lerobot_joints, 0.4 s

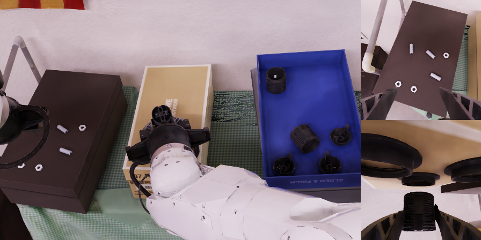R joints 22 -115 -53 -58 -17 12 31, 626 220 155, 86 29 -41, -31 95 1, 36. L joints -61 -68 105 -75 -157 41 -12, 537 442 233, 46 9 -88, 18 -98 0, 57. Camera -2 3 957, 61 18 -78, 11 -98 -14
{"right_j1.pos": 21.6, "right_j2.pos": -115.2, "right_j3.pos": -53.3, "right_j4.pos": -57.6, "right_j5.pos": -17.4, "right_j6.pos": 12.5, "right_j7.pos": 30.8, "right_grip.pos": 41, "left_j1.pos": -61.1, "left_j2.pos": -67.6, "left_j3.pos": 104.8, "left_j4.pos": -75.3, "left_j5.pos": -156.6, "left_j6.pos": 41.4, "left_j7.pos": -11.9, "left_grip.pos": 65}

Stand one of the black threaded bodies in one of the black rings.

{"right_j1.pos": 18.7, "right_j2.pos": -113.9, "right_j3.pos": -51.1, "right_j4.pos": -56.9, "right_j5.pos": -20.3, "right_j6.pos": 12.7, "right_j7.pos": 32.0, "right_grip.pos": 29, "left_j1.pos": -61.1, "left_j2.pos": -67.6, "left_j3.pos": 104.8, "left_j4.pos": -75.3, "left_j5.pos": -156.6, "left_j6.pos": 41.4, "left_j7.pos": -11.9, "left_grip.pos": 66}
